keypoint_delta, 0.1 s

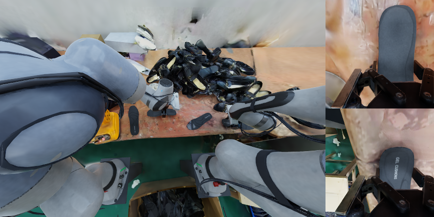R 539 689 243, 0 100 1, 10 -1 100, 70. L 22 688 333, 0 100 0, 0 0 -100, 74. Camera 701, 2 88 47, 100 -2 0

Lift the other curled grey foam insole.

R500500500503500527497500472 L500500500500500486500500513
